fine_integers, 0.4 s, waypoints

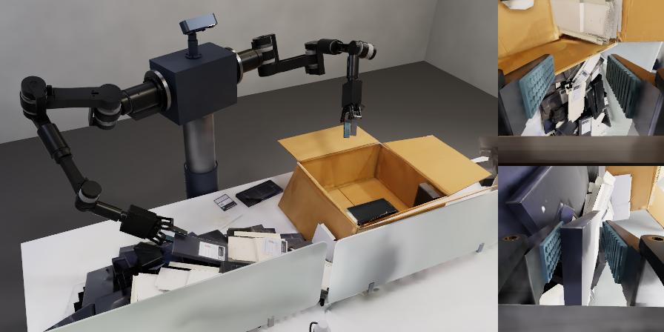R 422 -400 195, 53 69 -50, 27 42 87, 34. L 574 317 402, 43 -47 -77, 72 -32 61, 48. Camera 1503 -1044 1344, -61 55 -56, 67 75 0
42154,-40045,19460,7377,23403,13372,3442,57417,31750,40186,21147,12441,1857,4838

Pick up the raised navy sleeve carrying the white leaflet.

42548,-39399,20136,7062,22522,14426,748,57430,31755,40191,21147,12439,1860,4979
